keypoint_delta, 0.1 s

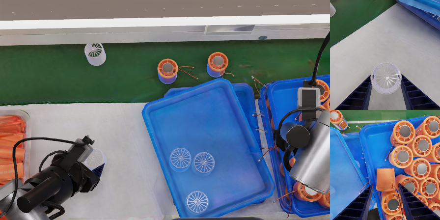R 305 906 200, 17 92 36, 99 -15 -7, 54. L -187 1080 176, 41 75 52, 78 0 -62, 53. Camera 1126, 0 96 28, 100 0 0

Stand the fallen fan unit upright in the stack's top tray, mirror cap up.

R499501500504500498495501499 L501462501489499509512499491
